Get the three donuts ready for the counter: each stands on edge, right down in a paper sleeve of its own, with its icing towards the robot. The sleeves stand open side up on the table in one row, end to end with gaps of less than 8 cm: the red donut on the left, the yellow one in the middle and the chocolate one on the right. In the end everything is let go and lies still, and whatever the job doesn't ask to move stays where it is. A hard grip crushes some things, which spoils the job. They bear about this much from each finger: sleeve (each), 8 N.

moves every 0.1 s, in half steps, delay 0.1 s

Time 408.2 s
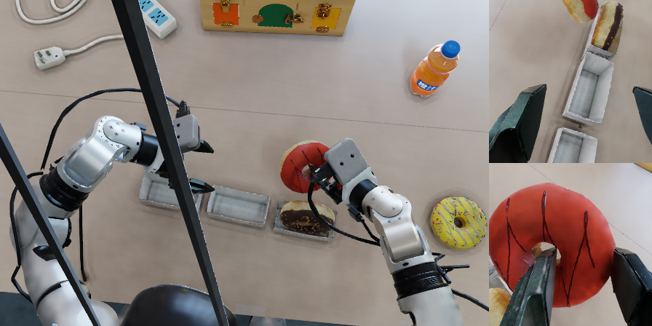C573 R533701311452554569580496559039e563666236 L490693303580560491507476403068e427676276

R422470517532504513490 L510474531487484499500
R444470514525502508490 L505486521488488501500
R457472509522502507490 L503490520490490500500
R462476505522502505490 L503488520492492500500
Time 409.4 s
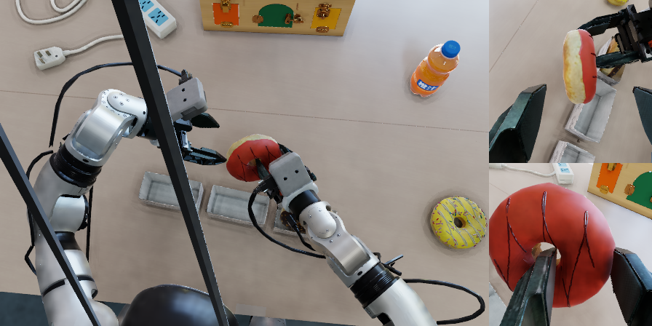C573 R512700313452530583585491552038e559677239 L494685312581559495520466408068e435670281

R487482499508498500490 L500498506
R492482500508498500490 L499498504
R494482501506498500490
R496482501506498500490
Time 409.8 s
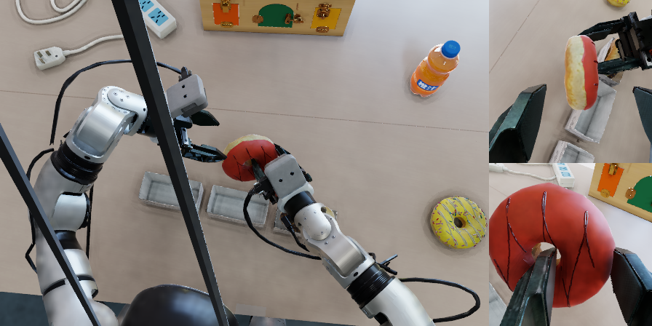C573 R510700313453528584585490552038e559678239 L494685313581559495520465409068e435669282

R496482501506496500490
R496482501506496500490
R499484502
R499488502
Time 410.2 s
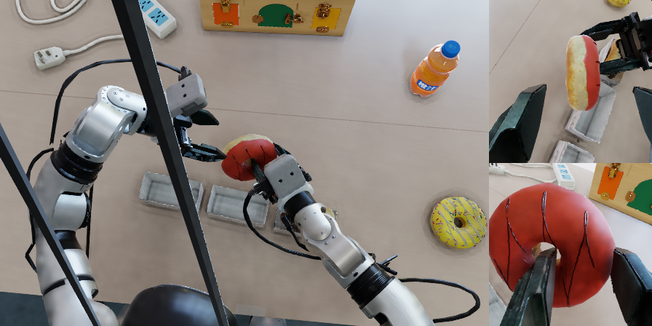C573 R510699313452527584585490552038e559678239 L494685313581559495521465409068e436669282

R500492502
R500496500
hold
hold
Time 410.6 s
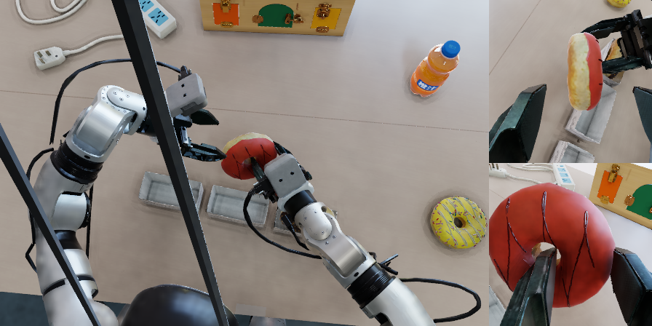C573 R510697313451525584584489552038e559677239 L494685313581559496521465409068e436669282

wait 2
L518514500499494502500
L536526497500490506500
L546532495499492504500
L543530498
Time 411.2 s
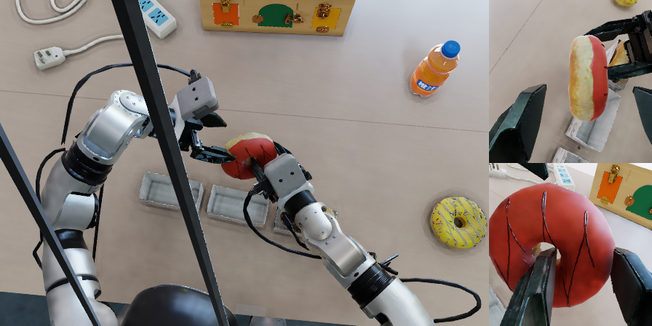C573 R510697313451525584584489552038e559677239 L498688313579561498524466409068e439671283

L533526500
L525522502
L511512503
L505504503
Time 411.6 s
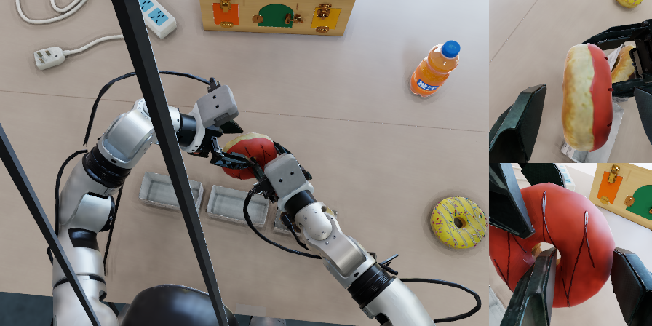C573 R510697313451525584584489552038e559677239 L504692312579561498525465410068e443674283

L499502502500498500460
L499500502500498500460
L500500500500498500460
L500500500500500500463
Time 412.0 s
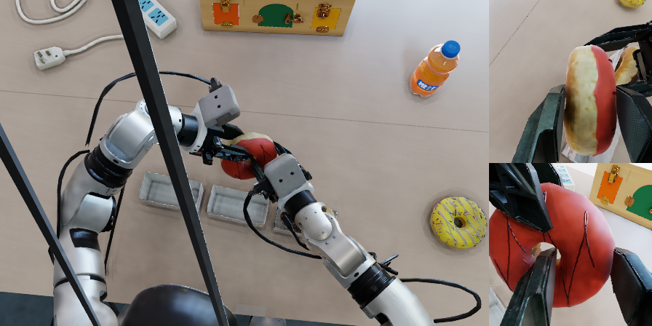C573 R510697313451525584584489552038e559677239 L505693313579561499526466410036e443675283

L500500500500500500464
L500500500500500500464
R498500500498500500515
R498500500498500500515
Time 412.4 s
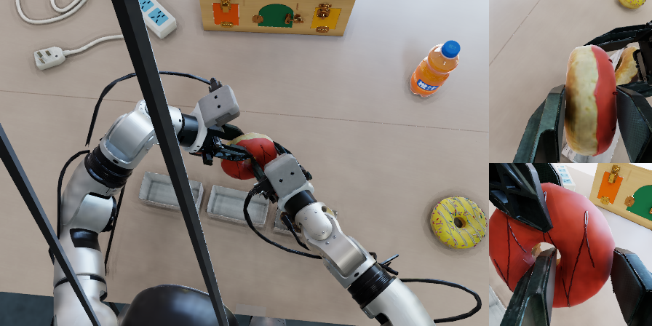C573 R510697313451525584584489553040e559677239 L505693313579561499526465410036e443675283

R498500500500500500513
hold
hold
hold
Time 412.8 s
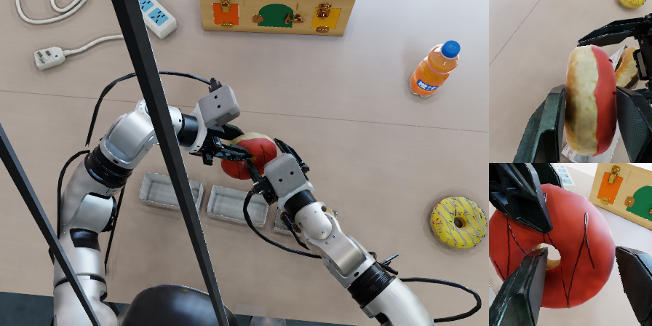C573 R510697313451525584584489553052e560676237 L505693313579561499526465410036e443675283

hold
R514494474
R529486450
R529480443
R531478449496500499500
R541482449488504495500
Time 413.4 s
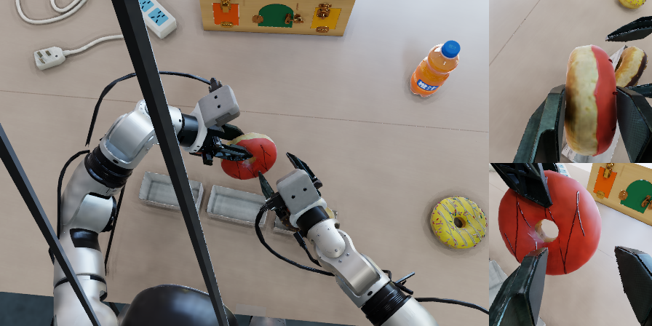C573 R516696305453527584585488551052e563671230 L505693313579561499526465410036e443675283

R542486454486504493500
R549500475479506491500 L491500498504508501490e484484500
R563512497474510486500 L481498497509514504490e477478498
R561518505476510485500 L484498492507516504490
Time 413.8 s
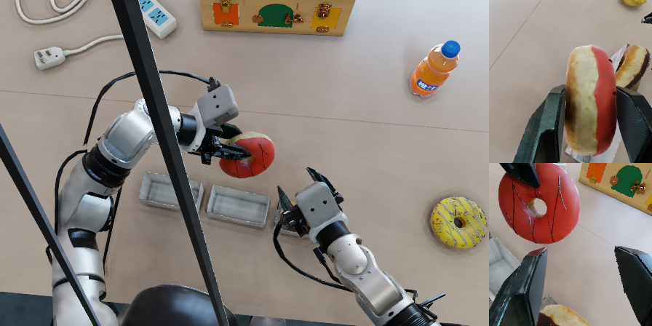C573 R525694300459539582586487550052e565663225 L502693313578562499524469408036e441673283

R568526510473514482500 L469498483512522505490
R577530512468516479500 L448496482516526508490
R566526508473514484500 L453498487516520508490
R561530503472514486500 L453502479515522509490
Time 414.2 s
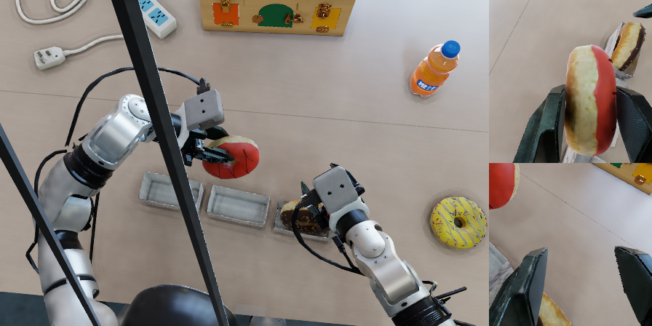C573 R536697302469555578587484546052e565660226 L496692311575566494513477404036e434670281

R561530503471514484500 L440502474515524509490
R561526505473514484500 L436500477516522508490
R574532500470514481500 L439500472516528508490
R586534497468516479500 L435500469519530510490
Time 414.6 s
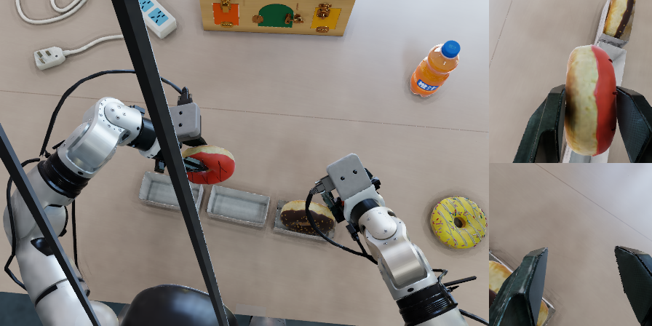C573 R543700303476566571588483545052e565659230 L486692307571569490502484401036e428668278

R573528496473514482500 L445502477516524508490
R576530489475514484500 L451508477516522506490
R583530485475514482500 L451510479516522506490
R591530485474514480500 L443512479518522506490
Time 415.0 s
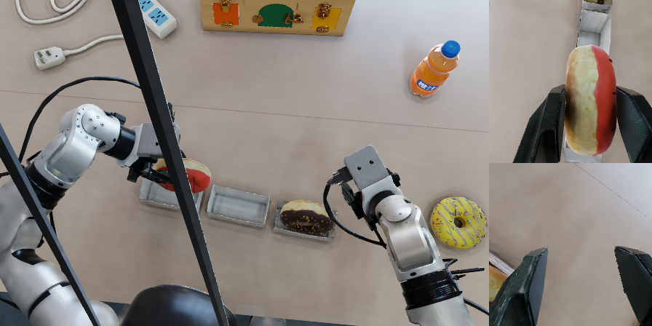C573 R554704303488578561589481542052e564659234 L476693302566574486487493401036e421666273

R593530477474514480500 L466504488513516503490
R593528467475516482500 L485498498508508500490
R592526463475516482500 L497494503e497484497
R564516474482510486500 L497496503e497482495
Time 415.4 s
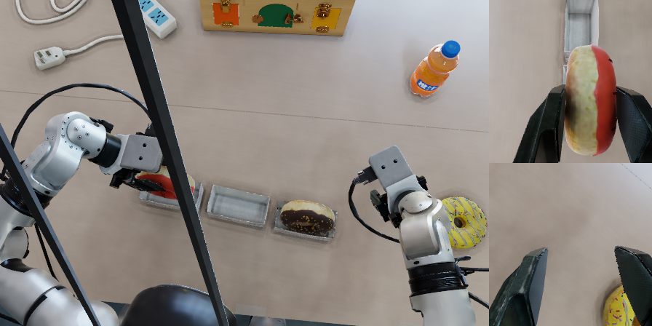C573 R569709299502587548589477539052e563658236 L471694299563577486478500403036e417665269

R562516468482510486500
R568516458480510484500 L498504499
R575516452479512483500
R561510462484510485500
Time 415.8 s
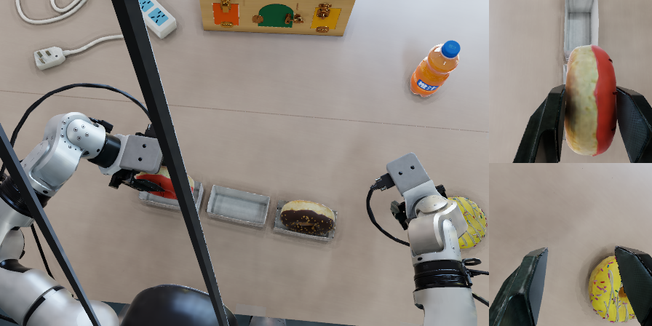C573 R577712294509591540589475538052e563658237 L471694299563577485478499403036e417664268

R552506462486510487500
R547504464487510489500
R545504464487508489500
R541504467489508490500
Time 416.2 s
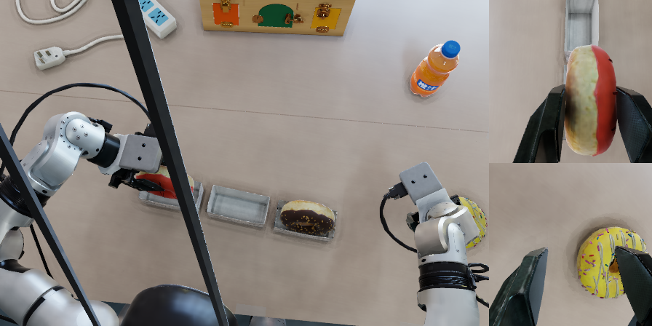C573 R584713289516593532588472538052e563658236 L471694299563576485478499402036e417663268

R536500470491508490500
R531500476492506492500 Le500488498
R529502476492506494500 Le500486498
R528500479492506494500
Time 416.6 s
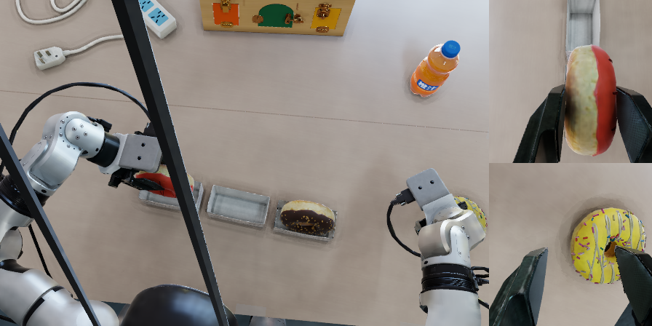C573 R588714285520594527588471537052e563658236 L471693300563576486478500402036e417662268

R524500480494506493500 L500506498
R527500477494508493500
R522500482495506495500
R521500484495506495500
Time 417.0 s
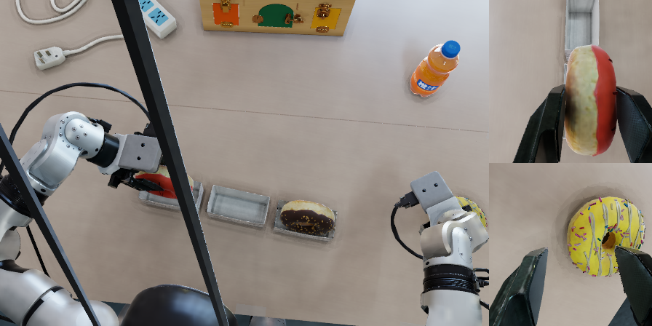C573 R590714284522594525588470537052e563658236 L471694299563576485478499402036e417662268

R517500487497504495500
R512500491
R512498491
R512498491
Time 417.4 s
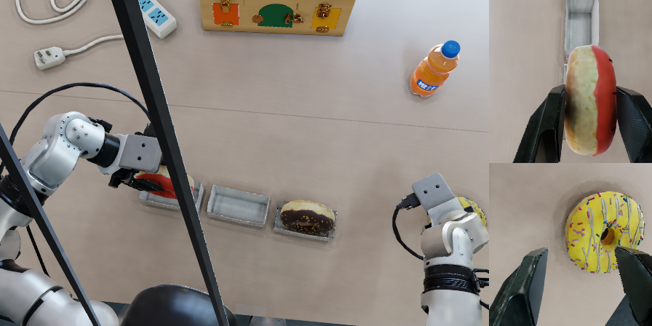C573 R591714283523594524588469537052e563658236 L471694299563576485478499402036e417662268

R512500491
R509500494
R505500497
hold
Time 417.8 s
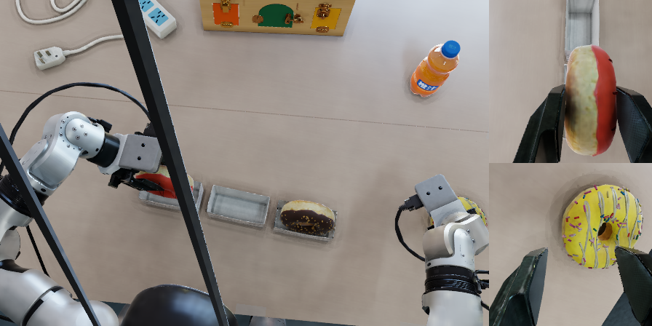C573 R592714282524594523588469536052e563658235 L471694299563576486478499402036e417662268

hold
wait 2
R511520501500500506500 L500518502
R519542503501500514500 L501536504
R520554507501500512500 L500556502
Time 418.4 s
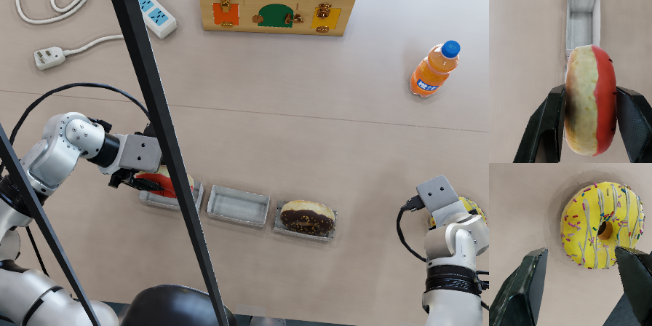C573 R594718282521595522589472536052e563660237 L471696300564576486479499402036e417663268

R514552513 L500566500
R509540512 L500560500
R508532508 L500550502
R505516503 L500536502
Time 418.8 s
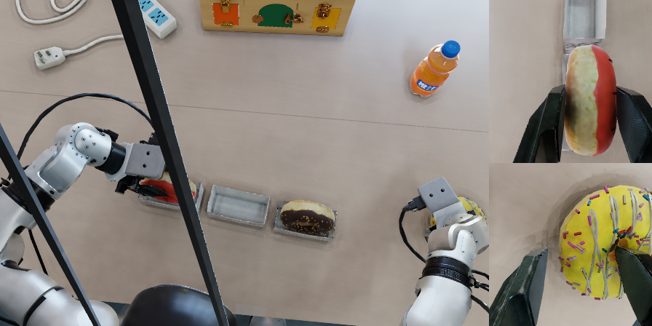C573 R596726284519595523590474535052e561666241 L471706300564576485479499402036e417666268

R502508501 L500528500
R500502500500498500460 L500522498
R500502498500500500460 L501520498
R496502501500498500461 L501514498
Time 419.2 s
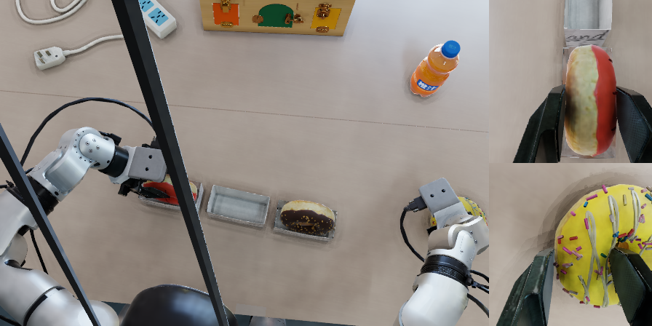C573 R596727284519595524590473535041e560667242 L471710300564576486479499402036e417668268

R496502501500500500461 L501508498
R496500501500500502461 L500506498500500502520
L500506498499500502520
L499506496499500502517
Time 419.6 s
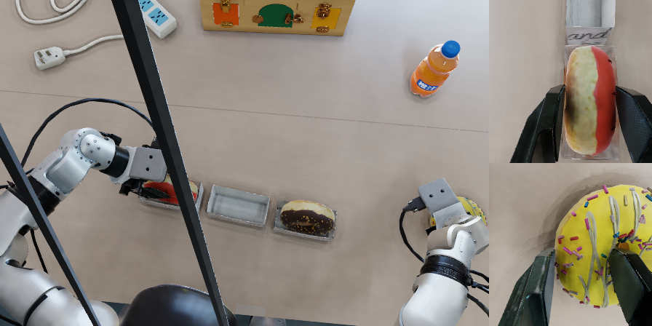C573 R596727284520595524589473536039e560667242 L471710300564576487480500402052e417668268

L499506496
L501504496
hold
hold
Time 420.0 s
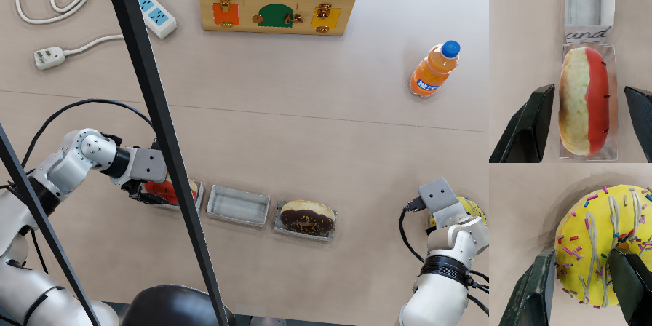C573 R596727284519595524589473536039e561666241 L471711300563576486480499402055e417668268

R498478500
R498454500502500501490
R481442515515500502490 L490490502
R462444528526500504490 L481478505
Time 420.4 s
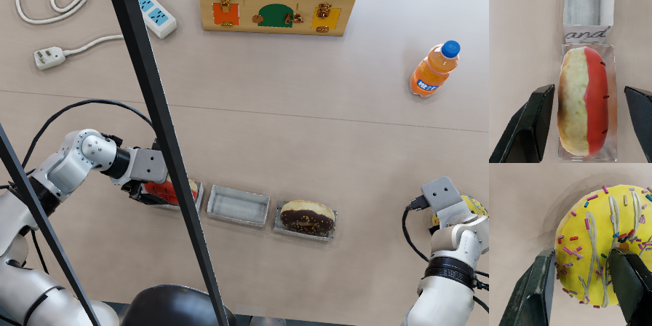C573 R596722284519595525590473535039e562664240 L471711300563576486480499402055e417668268

R456458532524498506490 L481476505
R446468538527496508490 L480468509
R439472544531498507490 L479462507
R435472545533498506490 L478458510
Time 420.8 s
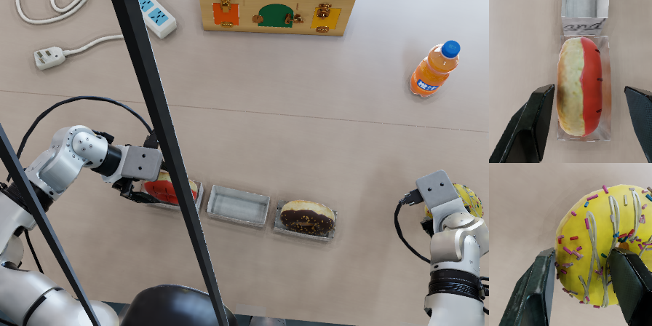C573 R587715289515590540591471531039e564660234 L466707300562577486479498402055e416666267

R430472549535498508490 L478454512500496494500
R428472549537498507490 L477450516498492492500
R435474545535500508490 L479454516498492492500
R432472548537498507490 L500462518496486491500
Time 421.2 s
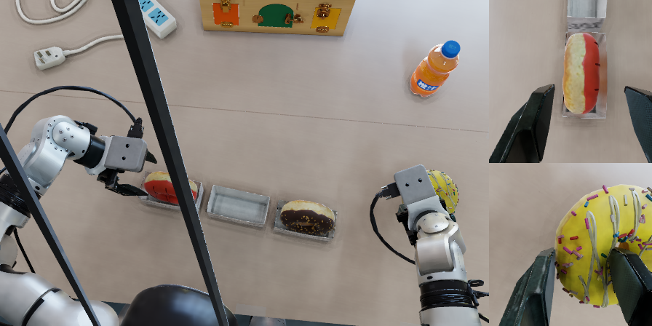C573 R576713295511583555592470526039e565660230 L462701302564576486482498402055e415664266

R430470549539498507490 L517472520493482489500
R436470543534498506490 L523478519491484490500
R435470543535498508490 L530484519491484490500
R427472545537498507490 L534484520491482490500
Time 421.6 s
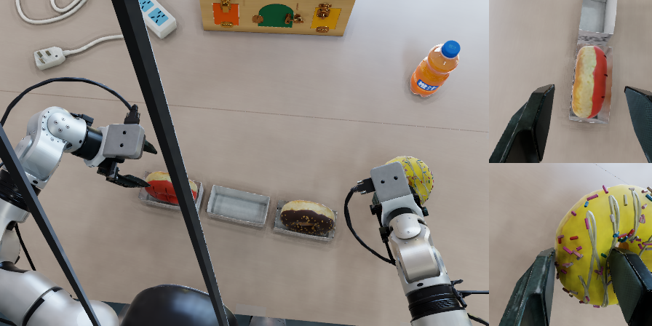C573 R566711300509573568593469521039e565661229 L465698305567573489489494401055e416664268

R428472541535498508490 L533484518491482490500
R427470539533500506490e497538511 L536484520494484491512
R425470539531500507490e494542516 L540482521494484491512
R421466540533500506490 L544480520494484491506
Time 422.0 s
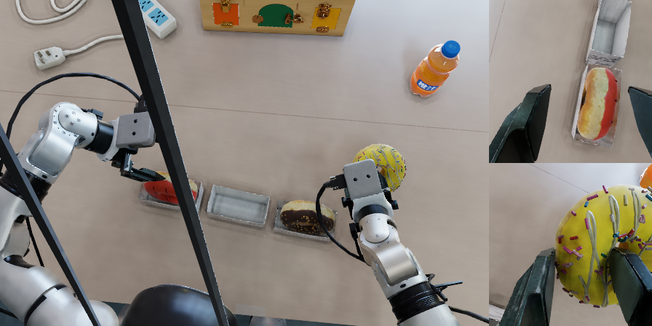C573 R551710306504560580595472517039e564667231 L472696309572570493500490401066e419665271

R452466531525500500490 L530484513494488493500
R449470525525500502490 L532482513496490493500
R440470525525500502490 L539476517496490493500
R421468530530498505490 L546472519496490493500
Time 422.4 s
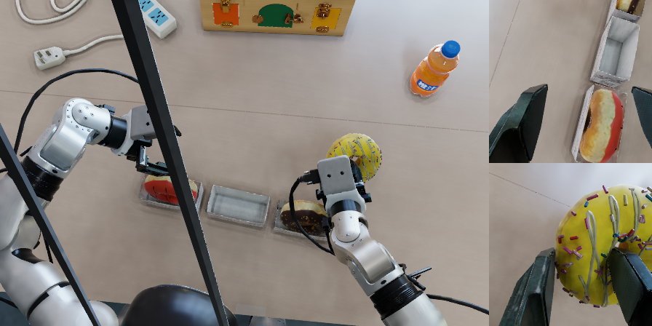C573 R541707311503550587595472513039e562673235 L478694311574567496506487401066e422665274

R448476521521500503490 L531480515497492495500
R447472519523500502490 L528482514495492495500
R439468519528500503490 L535476516495490495500
R419466522532498504490 L546470517496490493500
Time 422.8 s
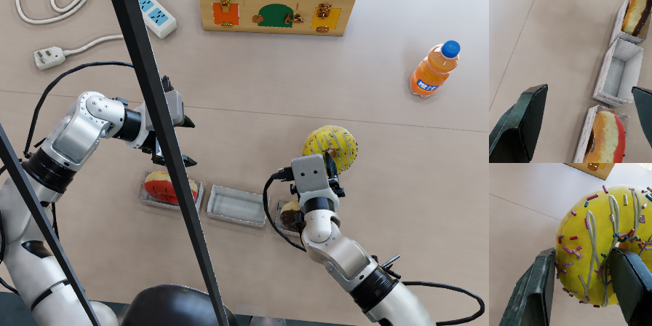C573 R532706314502542591596472511039e559678238 L483691314575566498511485402066e426665277

R447468517525500502490 L530478511497492495500
R448468515526502504490 L528476512497492495500
R440466515528502505490 L534468514496492493500
R428464516531500507490 L541464515496492493500
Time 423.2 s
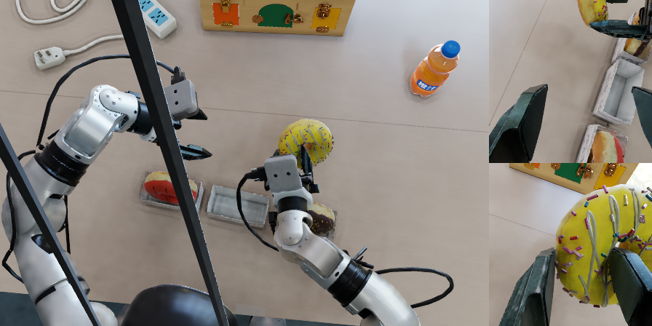C573 R518703316499528596596475508039e553684243 L490688317577564501516482403066e431664280

R451468512525502502490 L528472512497492495500
R461468508523502502490 L521474511497494495500
R463470507521502503490 L521474509497494495500
R460470506522500505490 L523474509499496494500
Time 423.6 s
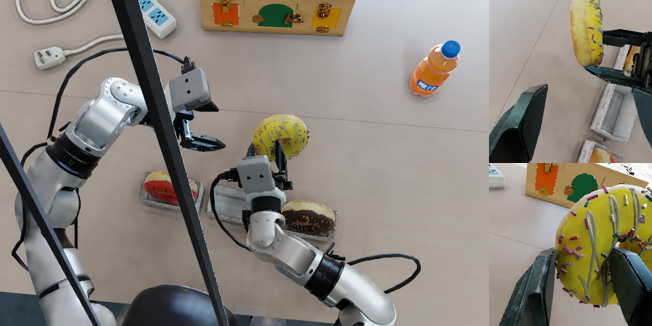C573 R510700318500517599597475505039e547688247 L494684319578563503520480404066e435662282

R468472506519500503490 L518478506
R474474504516500504490 L516478504499498496500
R478476501514500505490 L513480503
R478476501514500505490 L513484503500498498500
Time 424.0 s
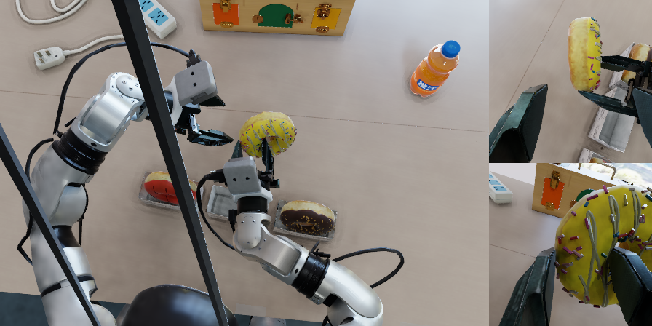C573 R505698319499511599597476503039e544690249 L497682320578562504522478405066e438661283

R480476501513500503490 L511484503
R480478501511500503490 L511484503500498498500
R480478503511500503490 L511486503
R486480501509500504490 L508490500
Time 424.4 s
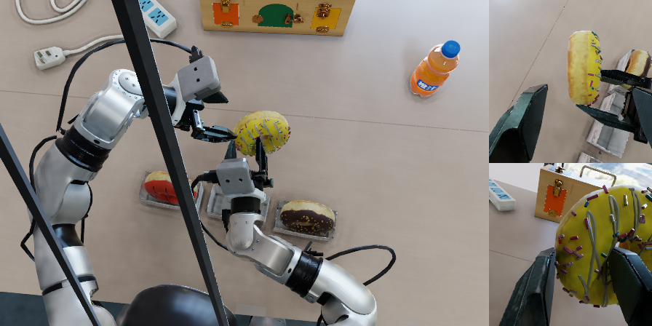C573 R502697319499507600597476502039e542691249 L498681321579562504523477405066e439660283

R490482500509500504490 L506490500
R494482500507500504490 L504492499
R494484500507500502490 L504492499
R494484500505498503490 L504492499
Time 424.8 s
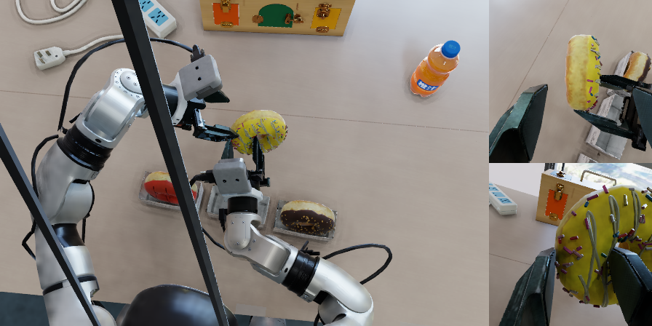C573 R502697319500506600597476502039e541691250 L498680321579562505523477406066e440660284

R494484500505500503490 L504492499
R494486500505498503490e495508495 L504494499
R498490500
R500494500
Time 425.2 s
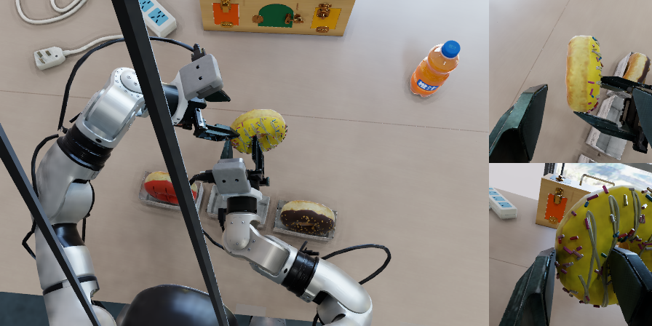C573 R502695319499503600597477501039e541691250 L499679321579561505523478405066e440660284

hold
hold
hold
hold
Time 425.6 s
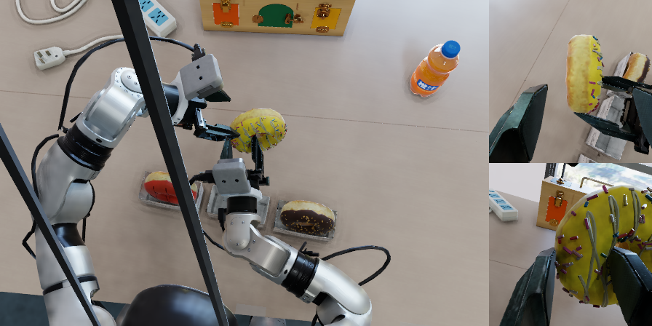C573 R502695319499503600597477502039e541692249 L499679321579561505523478405066e440660284

L519514503502498500500
L538530505
L547534505
L541528506
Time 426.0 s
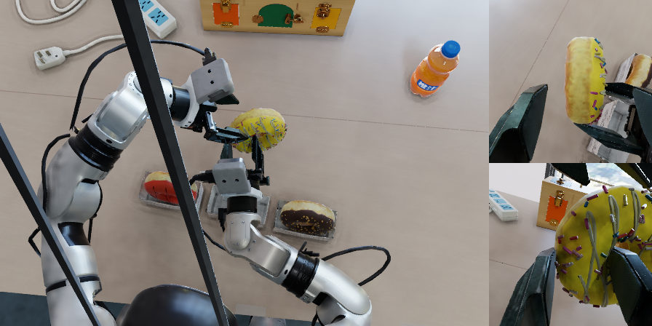C573 R502695319499503600597477502039e541692249 L504684321578562505523479405066e443662284

L531522507
L522518507
L512510505
L503506505
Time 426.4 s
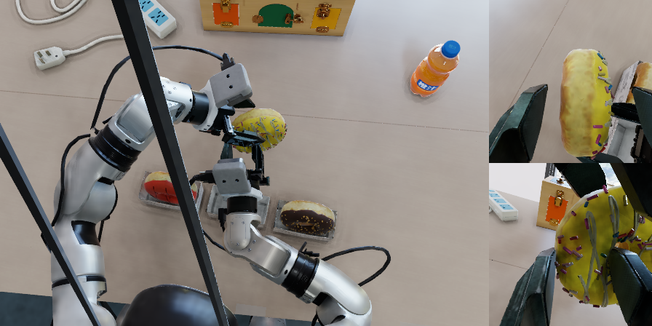C573 R502695319499503600597477502039e541692249 L509687321579561505523478405066e447664285

L499504504500498502460
L499502502500498502460
L498502500500498502460
L500500498500500500466
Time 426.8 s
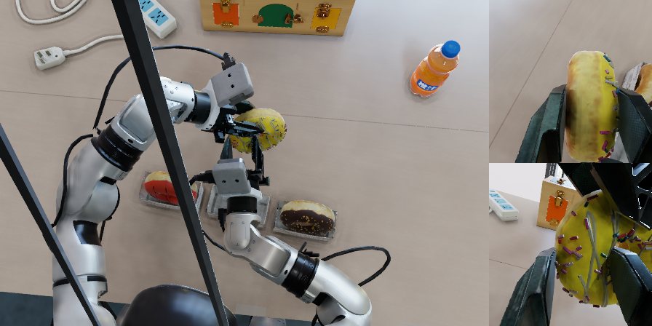C573 R501695319499503600597477502039e541692249 L509687322578562506524479405030e447664285

L500500498500500500471
L500500498500500500471
L500500498500500500471
R500500500500502500515
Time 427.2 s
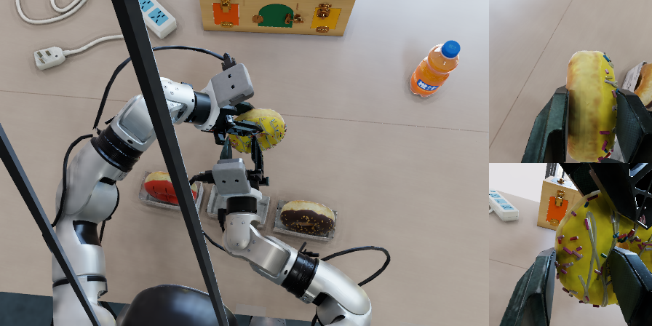C573 R501695319499503600597477502039e541692249 L509687322578562507525479405030e447664285

R500500500500502500515
R502500500500502500512
hold
hold
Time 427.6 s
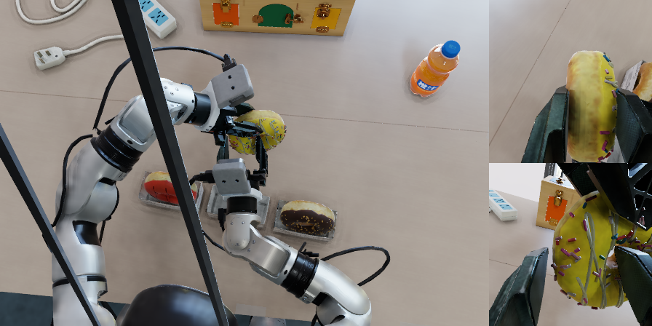C573 R502695319499503600597477501052e540692249 L509687321578562506524479405030e447664285

hold
hold
R499500471
R500500440
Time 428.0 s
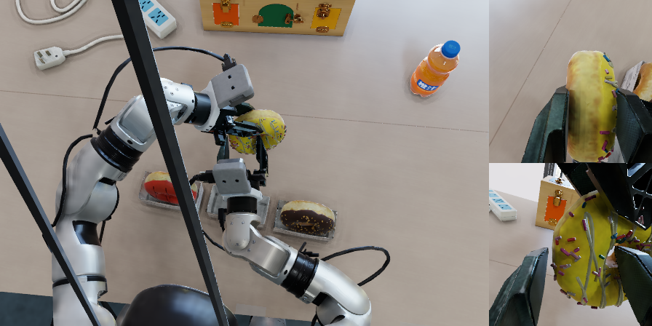C573 R502695318500503600597477501052e541692249 L509687322578562506524479405030e447664285

R495498446
R504496443
R516498434
R516500440
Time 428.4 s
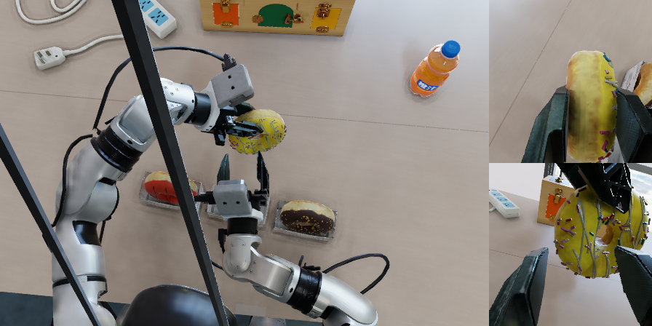C573 R504695307501503600597477500052e545693244 L509687322578562506524479405030e447664285

R533496469 L498504490502506500490
R556496492 L495506481504512501490
R566498500 L496506474505514503490
R562496507500496506500 L495508464507518504490
